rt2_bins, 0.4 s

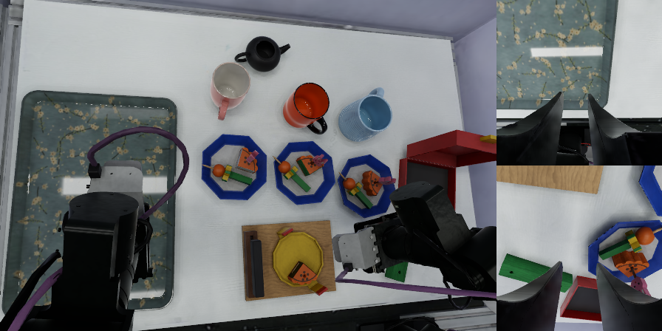R 252 -180 127, 3 16 -99, 98 17 6, 33. L 262 279 195, 42 1 -91, 0 -100 0, 24. Camera 300 200 708, 15 -21 -97, -2 -98 21

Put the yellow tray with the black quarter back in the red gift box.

0 62 171 113 137 142 175 149 128 128 128 128 128 128 181
